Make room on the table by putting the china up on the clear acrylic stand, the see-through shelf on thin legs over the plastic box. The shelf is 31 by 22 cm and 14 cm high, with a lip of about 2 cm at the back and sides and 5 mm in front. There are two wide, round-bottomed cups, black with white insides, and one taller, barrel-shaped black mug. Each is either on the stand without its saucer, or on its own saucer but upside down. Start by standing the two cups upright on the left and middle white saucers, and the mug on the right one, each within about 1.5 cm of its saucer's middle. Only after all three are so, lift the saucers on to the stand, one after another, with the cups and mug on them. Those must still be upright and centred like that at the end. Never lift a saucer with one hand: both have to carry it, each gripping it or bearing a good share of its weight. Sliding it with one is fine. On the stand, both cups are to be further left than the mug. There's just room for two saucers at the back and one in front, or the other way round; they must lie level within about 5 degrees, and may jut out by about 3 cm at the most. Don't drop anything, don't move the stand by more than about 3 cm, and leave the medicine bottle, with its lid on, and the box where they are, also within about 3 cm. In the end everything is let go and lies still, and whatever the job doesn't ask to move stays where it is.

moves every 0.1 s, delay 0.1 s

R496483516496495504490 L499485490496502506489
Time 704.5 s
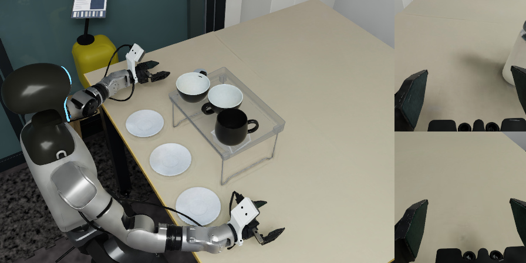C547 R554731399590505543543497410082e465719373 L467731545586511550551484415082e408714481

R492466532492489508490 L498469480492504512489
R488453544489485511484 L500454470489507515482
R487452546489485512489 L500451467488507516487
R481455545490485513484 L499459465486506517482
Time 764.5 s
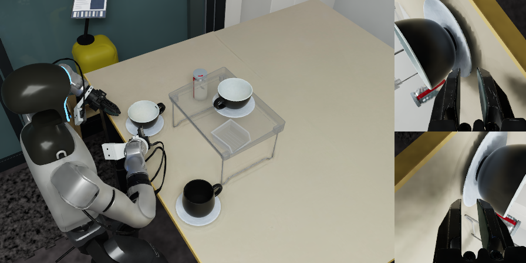C547 R453750476494557582475419554015e462722391 L434742501578560479447579530016e373705481

R500506505 L505505499
R500512510 L509511498
R500517513 L512515498
R499518513 L512517498
R499513513 L512513497
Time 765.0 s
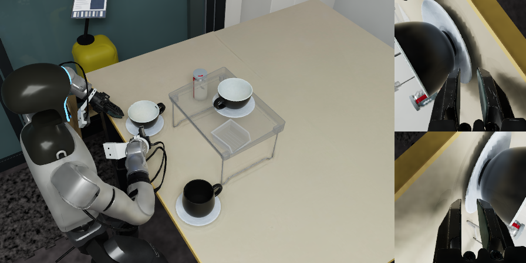C547 R452754480493556583476419553015e461722394 L437746500578559479448580530016e375707481

R499508513 L512509497
R499504513 L513504497
R499503514 L515501496
R499502509 L511500496
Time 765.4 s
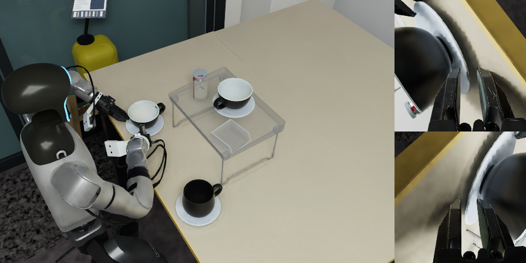C547 R453755485494556583476419553015e460721398 L441748499577560479447579530016e377710481

R499502504 L506500497
R499501500499500499485 L503499498500500499484
R498501500499500499485 L502499498500500499484
R498499501500499500493 L503498498500500499493
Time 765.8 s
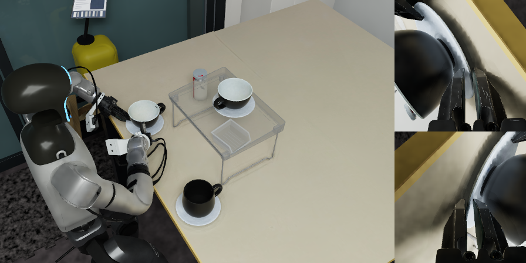C547 R453756485494557582476419554007e460721400 L442748499577560480446579530007e378710481

R498499501500499500493 L503498498499500499493
R497499501500499500493 L503498498499500499493
R498492499 L503492496
R499485496 L503485494
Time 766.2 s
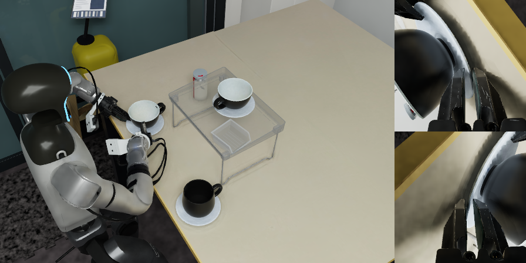C547 R453756485495557582476420555007e461721398 L442748499577561480446579529007e376710480

R501480485501496500493 L505478482500498498493
R505476476502494500493 L508475472501495498493
R503481482502494500493 L508480478501496498493
R505483479502495500493 L509480477502496498493
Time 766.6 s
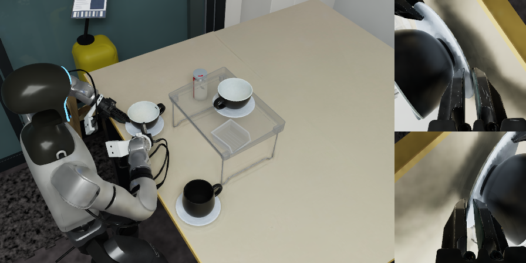C547 R455751478492558581473420554007e464720393 L443743491578561483444579526007e371711477

R505484475502494501493 L508482472501495498493
R504482471502492501493 L508481466500495498493
R506481471502493501493 L509479467501495498493
R506479470502493501493 L510477465501495498493
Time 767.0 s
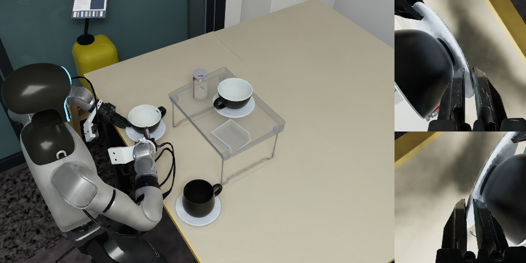C547 R457746469487558581470420552007e468717384 L445739481578561488442578523008e366713472

R504481473501494501493 L508480469501495498493
R503471478501497501493 L508471475501498498493
R503464481 L509463480500501498493
R501451487501503501493 L509451486500506498493
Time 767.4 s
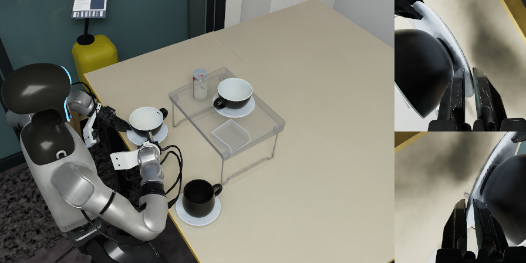C547 R460738460485557581469420551007e471712377 L448730472578561491441578522007e367713472

R499445493501505501493 L509445493500508498493
R500444496501507501493 L509444498499509498493
R500446497501506501493 L510445499498509498493
R509457504501505501493 L517457505497508499493
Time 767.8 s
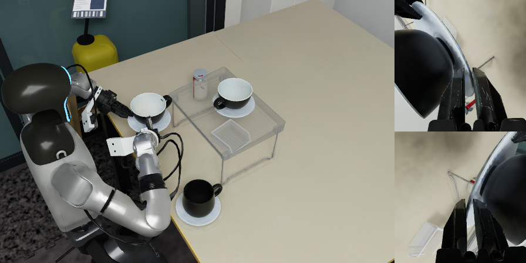C547 R463719458493557582473420554007e474706378 L451711472578561485444578529008e374706481

R517468512501503501493 L525467512497506499493
R525484520 L531485519496503499493e532487515
R529494523 L534495522496501499493e534498511
R526499522 L531500520497501499493
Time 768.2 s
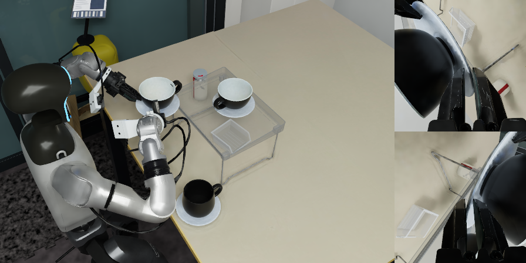C547 R472711464497557582476420555008e477700384 L461703478577561481445578530007e384698487

R526500523501497501493 L531501521
R528500524501497501493 L533501522
R525499521 L530500519
R522501518501497501493 L526502516
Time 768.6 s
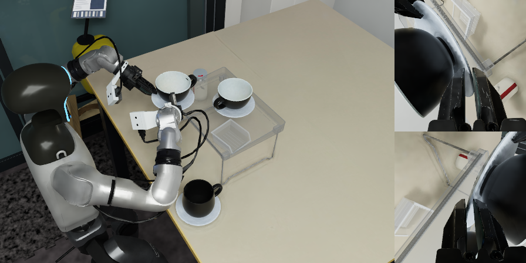C547 R482712471496558581477420556008e478697389 L471704485576562480444578529007e395699489

R518501516502497500493 L523502514
R516500514502498499493 L521502512501501497493
R511499510502498499493 L515500508501501497493
R508498508502498499493 L513499506501501497493
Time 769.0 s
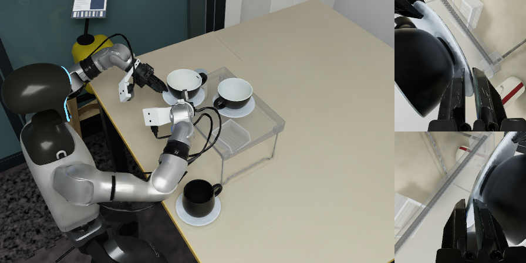C547 R488715476496559581477421556008e478695395 L477707490576562480444578528007e402699489

R507497507502498499493 L512498505502501497493
R506497507502498499493 L512498504502501497493
R505497506503498500493 L510498504
R505497505503498500493 L510497504
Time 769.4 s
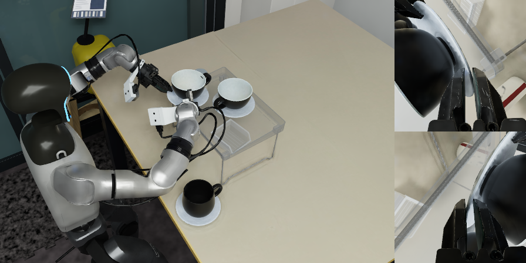C547 R491716478496558581477420556008e477693397 L480708492576562480444578528007e405699488

R504496506502497499493 L510497504
R504495506502497499493 L510496503
R502494504502497499493 L507495502
R499494502502498500493 L505494500
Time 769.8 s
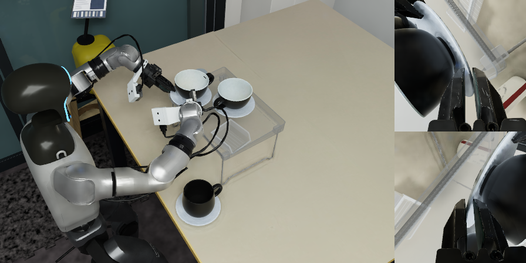C547 R493718479495558581477420556008e477693400 L482710493576561480445578528007e407698488

R498492502502498499493 L504493499
R498492502502498499493 L504493499
R498492502502498499493 L504492499
R497492501502498499493 L503493499
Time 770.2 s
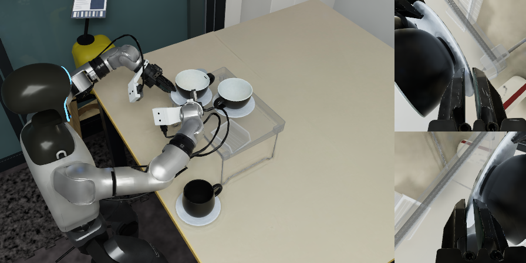C547 R493717479495558581477420556007e477692400 L483709493577561480445578529007e408698488

R497494501 L502495498
R496495501 L502497498
R496497501 L501498499
R496497501 L501498499
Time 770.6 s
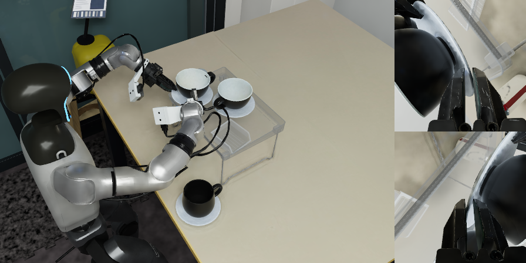C547 R494716479496558582476420555007e477692400 L483708493577561480446579530007e408698488

R496497502
R497498501
R497499501
R498499501
R498499501
R498499501
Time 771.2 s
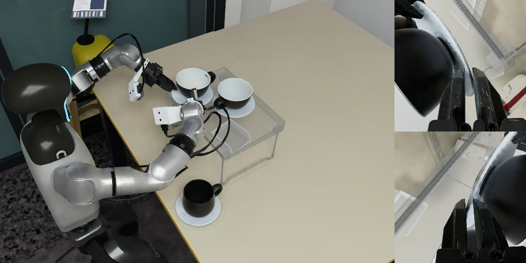C547 R494716479496558582476420555007e477692399 L483708493577560480446579530007e408698488

R498499501
R498499501
R498499501
R498499501
R498499502
R497503500 L499504498
R496508498 L498509497
R495511497 L497512496
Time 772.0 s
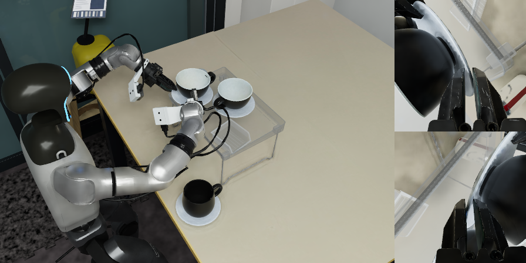C547 R493717478495558582477420555008e477693399 L483709492577560480446579531007e408698488

R496511498 L497512495
R497507499 L498508497
R498503501 L500504499
R499501501501500500514 L501502500499500500514
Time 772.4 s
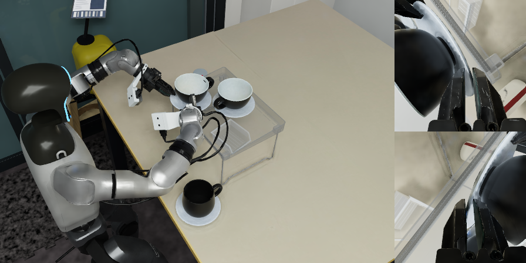C547 R492720477495557582476420555008e477695397 L482712491577560480447579531007e406700488

R499501502501499500509 L500502500499500500509
R503501501500502500506 L500502499499500501506
R516505496498507500500 L497505502
R516505495498507500500 L497505503
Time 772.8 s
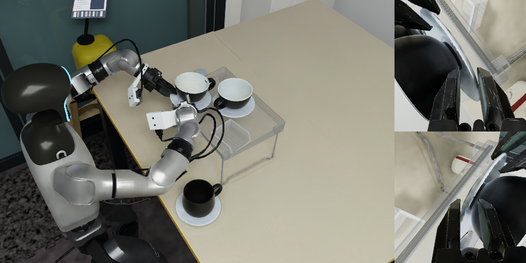C547 R488719479490555583473418551017e477695398 L483711490578559479448580531016e406700488

R511505496498505500500 L498504503
R507501490499503500500 L491501505
R505498483 L484498506
R501489474 L474491507
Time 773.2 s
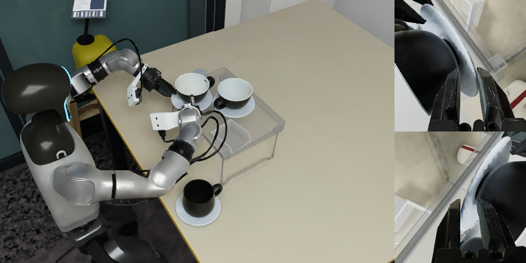C547 R492719476494557582475419554016e477695395 L480711492577560480446579530016e404700488

R498482469 L468483506
R497479472 L471481505
R496488470501499501500 L485494488
R498497466501500501500 L498508472
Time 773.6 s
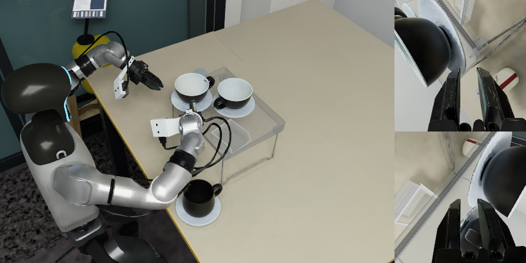C547 R492715465495557582475420554016e478695385 L471707493577561480446579530016e397699489

R500502461 L504515463500501499500
R498499474 L504509474
R498499474502499500500 L504511475
R499501470502500500500 L504514473501500499500
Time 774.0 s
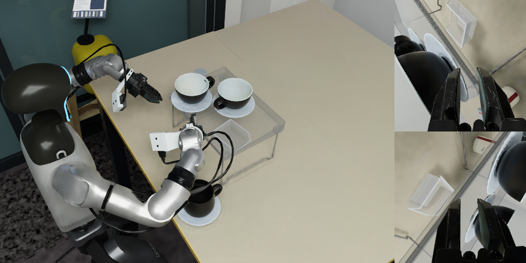C547 R493716454496557582477420555016e477696374 L472711482577560478447579530016e394703488

R502503461501502500500 L505518466
R499499475 L503514476
R499499474 L503514476
R500501470502500500500 L503517473501500501500
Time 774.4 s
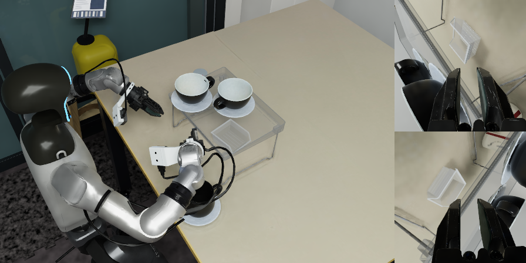C547 R494718443497557582478420555016e474696365 L473716471577559477448580531016e395708486

R502504460 L504521465
R499500474 L503517476
R500499474502500500500 L502517476502500500500
R502501469502502501500 L502519473
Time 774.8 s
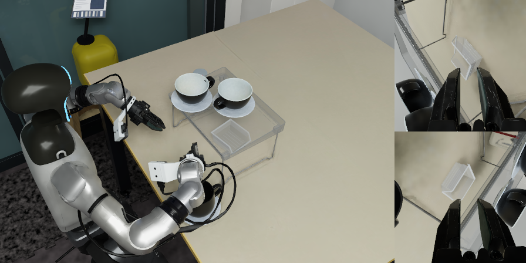C547 R495720432498557582478420555016e469694357 L475721461577559475448580531016e398714483

R504504460 L503522464
R503501472 L502517475
R504503472501501499500 L502517475502500501500
R505508468501503499500 L502519472
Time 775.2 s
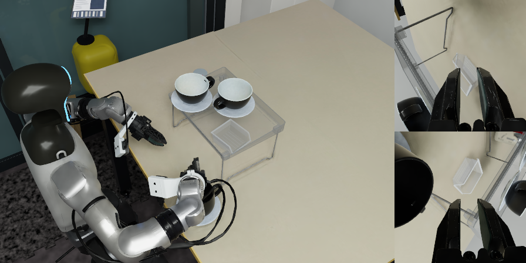C547 R496722421500556583480419555016e465692351 L476726451577559476448580532016e401720478

R507512460500504499500 L503521464
R506506472 L501517475
R506508473500502499500 L502517474503501500500
R505514470499503500500 L502519471
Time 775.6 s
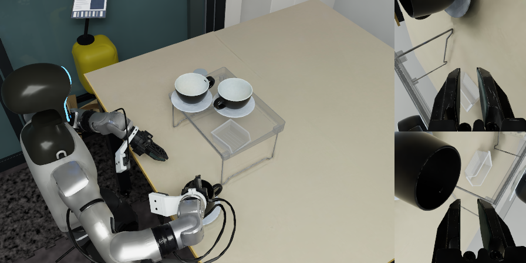C547 R498725411503555583481418555016e462693349 L477732441576560475448579532016e405725472

R506520463499504500500 L503521462
R504514473499503500500 L501517473
R500519478499503500500 L501517473502501500500
R495525480498503501500 L502517469
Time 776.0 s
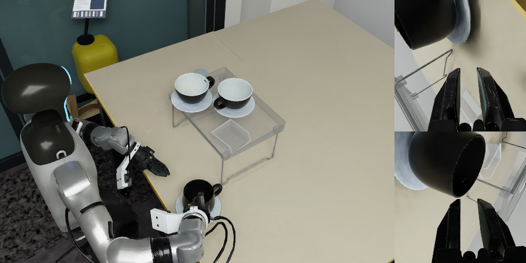C547 R500731402507555583483418555016e459697348 L479738431576561475448579533016e408728465

R493530479498503501500e487511494 L503518463
R496522482498503500500e490502494 L501515471
R495522487498502500500 L499509484
R493521492 L498503492
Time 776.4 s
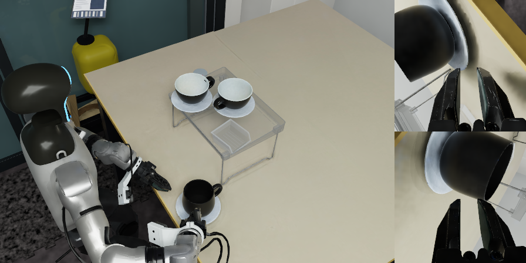C547 R498739397509555583486418556016e456701346 L480743422575561475448578534016e409731460

R492521493498501500500 L498500494
R493518493 L498499494
R494514494e493498495 L498499494
R494512494499501501500e494496495 L498498494
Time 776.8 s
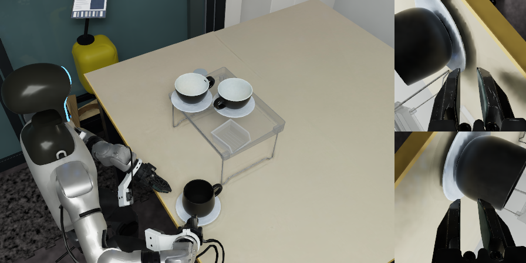C547 R496744396510555583485418556016e454703346 L480743421575561476448578534016e409731459

R493513494 L498498496
R493513495 L499499497
R493513495498501502500
R493513494498501502500
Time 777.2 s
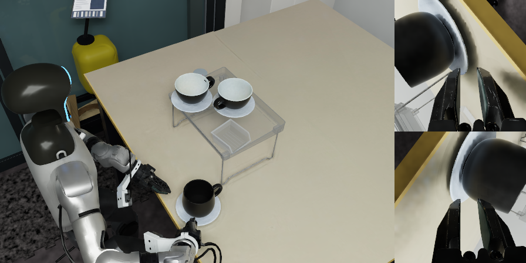C547 R496747396511555583485418556016e453703345 L479743420576560475449579535016e409731459

R494510495498501502500
R496507495
R496505496
R495505496498500502500
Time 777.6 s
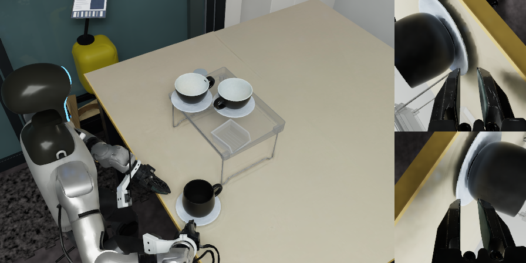C547 R495749395512555583485418556016e452704345 L479743420576560475449579535016e409731458

R496505496
R496505496
R497503496
R497503497
R498501498
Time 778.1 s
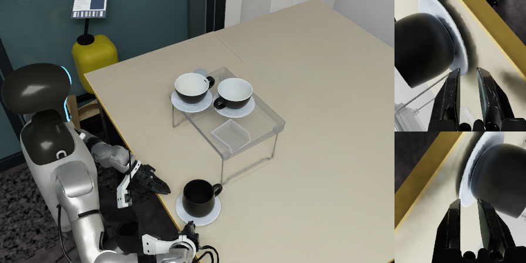C547 R494750394511556582487419557016e452704345 L479743420576560475449579535016e409731458

hold
hold
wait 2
R501505504 L505504498
R501511508 L510508496499501500500
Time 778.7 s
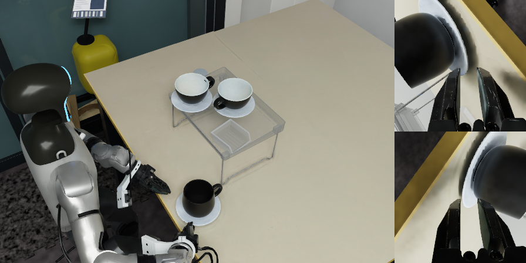C547 R494750394511556582487419557016e452704345 L480743420576560475449579534016e410731458

R501516510 L513512495
R501518509 L513512494
R502513510 L514508495
R503509511 L514504495
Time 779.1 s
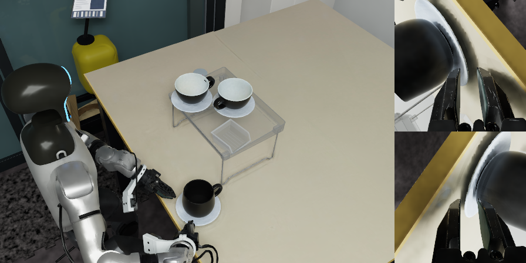C547 R494754398511556582487419557016e452707347 L484747418576560474449579534016e412731456

R503505513 L514502496
R502502515 L514501497
R501501510 L510501499
R500500506 L505500500
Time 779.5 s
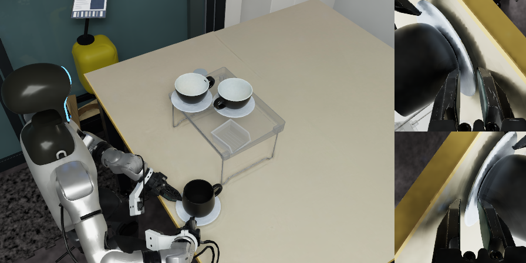C547 R495756402511557581487420558016e453709348 L489748417576560475449579535016e415730454

R500500503500500500483 L502499500499500500484
R500499503500500500483 L501498500499500500484
R500499504501500500494 L501498499499500499493
R500499503501499500493 L501498499499500500493
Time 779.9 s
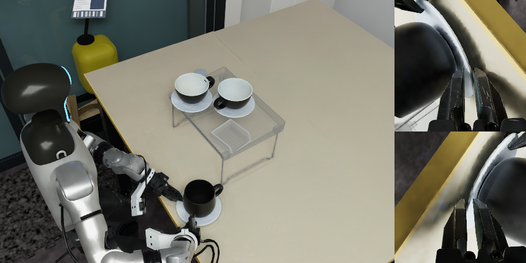C547 R495756402511558581488420559007e453709349 L489748417576560475449579534008e416730454

R500499503501499500493 L501498499499500500493
R498492503 L499491500
R496485503 L497484501500501499493
R487476510501503500493 L489476508500504499493
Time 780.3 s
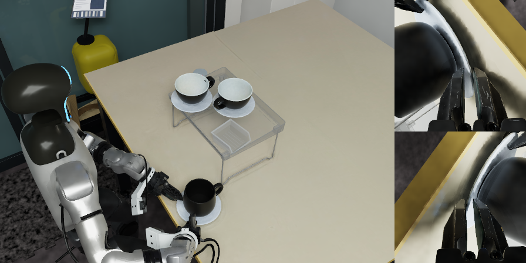C547 R495755403511558581488420559007e452709348 L488747418575562475447578533008e415729456

R480471516501505499493 L483471514500506498493
R473466523501507499493 L477466521500508498493
R472462527501507498493 L476462524499508497493
R478455526501507498493 L482455523499508498493
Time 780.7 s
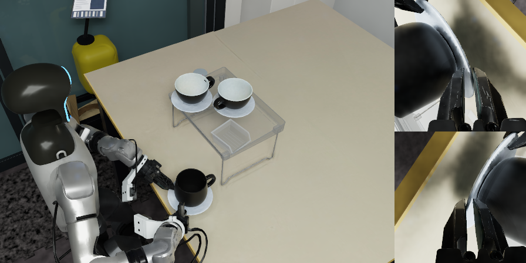C547 R486746409516558580493420560007e445708344 L481738424572562469450578538008e413727463

R485450523501507498493 L489450521499508498493
R492445520501506499493 L496445518499507498493
R494445518501506500493 L498444516499507498493
R497445517501506500493 L500444515499507499493
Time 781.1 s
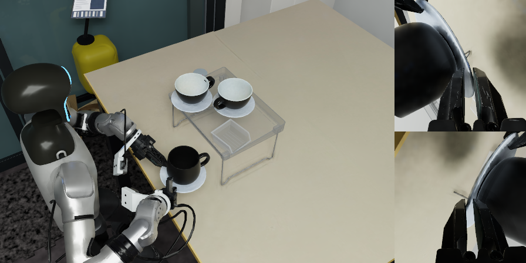C547 R483728416524558578496420560007e446704342 L479720432571561464453578541008e415720472

R497447517501506500493 L501446515498507499493
R508458519501502500493 L510457517498503499493
R519469521501498501493 L518467518498500499493e511467514
R529485522502494502493 L526482518498496500493e509472510
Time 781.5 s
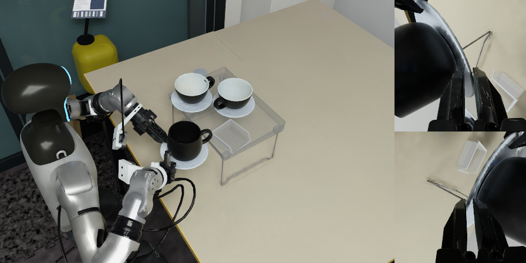C547 R486712422528558577497421561007e456696345 L482705438571560462455579542008e420710477

R533495521502492502493 L530491516498494500493
R533502518501491503493 L529498514498493501493
R533502519502491502493 L530498515500492500493
R534503519502490501494 L532498516501492499493
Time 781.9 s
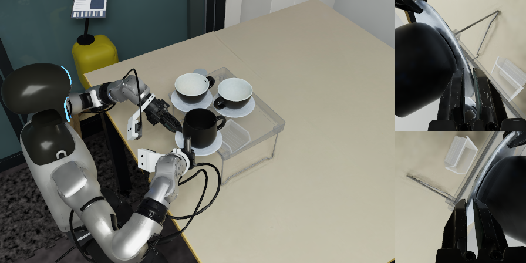C547 R497711429519558579493420560007e466691353 L491703445573561468450579536008e424704478

R532503518501491500494 L530498514500493498493
R528503516500493499494 L527498513500496498493
R522504513501495499494 L523499511500498497493
R519503511501496499494 L520498509501499497493
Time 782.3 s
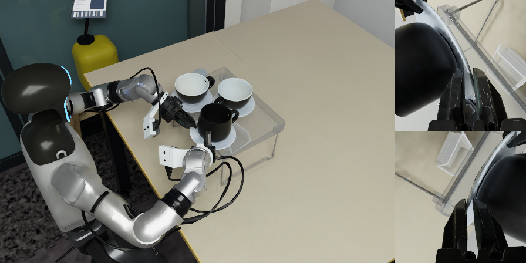C547 R507713435512558580490420559007e473694363 L500705450574562474447578532008e427702477

R514500509501497498494 L515496507501499497493
R511499508501497498494 L513495507501500497493
R509499507 L512495506501501497493
R508499507 L511495505501501497493
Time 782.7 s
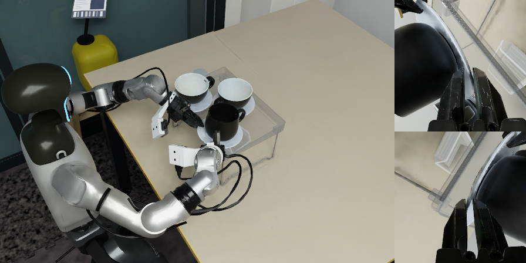C547 R511715437510558580489420559007e476694369 L505707452574562475446578532008e428701475

R507498506 L509495505501500497493
R506498506 L509494505501500497493
R506497507 L509494505501500497493
R506497507 L509493506501501497493
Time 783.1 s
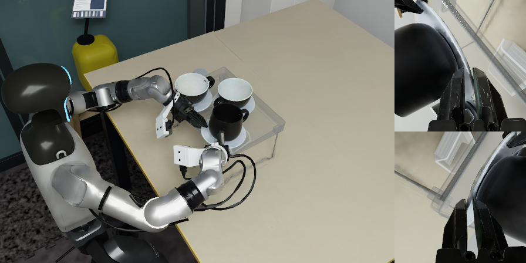C547 R514717439510558580489420559007e477694372 L507709454574562474446578532008e429700475

R504496505 L507492504501500497493
R501495504 L504491502501501497493
R500494503 L503490502501500497493
R499493503 L502489501501501497493
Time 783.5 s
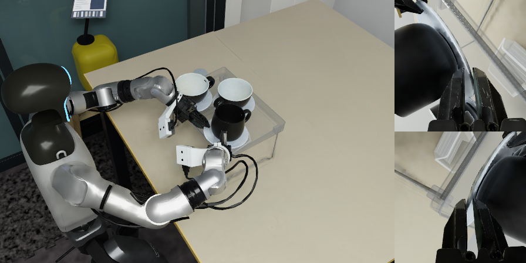C547 R515717439510558580489420559007e478694374 L508710454574562474446578532008e430699474

R499493503 L502489500501501497493
R499493504 L502489500501501497493
R499494503 L502491499500501497493
R499496502 L501493499
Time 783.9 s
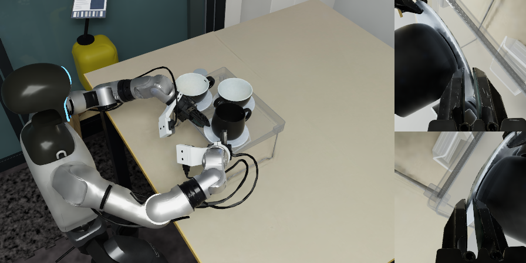C547 R515716440511558581488420559007e478693374 L508708455575561475447578533008e430699474

R498498502 L501495499
R498499502 L501496499
R499499501 L501497499
R499500501 L501497500
